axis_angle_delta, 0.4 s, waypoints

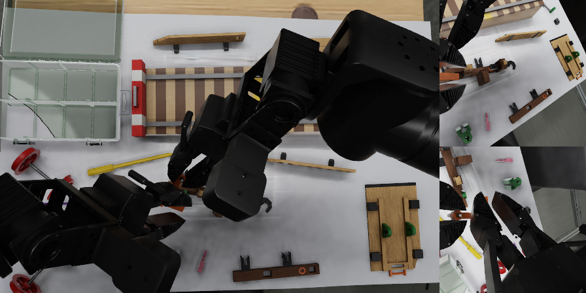R 292 -3 149, -40 43 -81, 45 86 23, 12. L 242 7 146, -4 -58 -82, -90 38 -22, 21. Camera 295 -1 699, 7 -10 -99, -1 -100 9

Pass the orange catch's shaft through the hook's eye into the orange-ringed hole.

right position: 0.0 0.0 0.0; gripper: 0.0
left position: -0.2 -0.5 -0.7; rotation: -0.09 1.00 0.02 0.1; gripper: 1.8
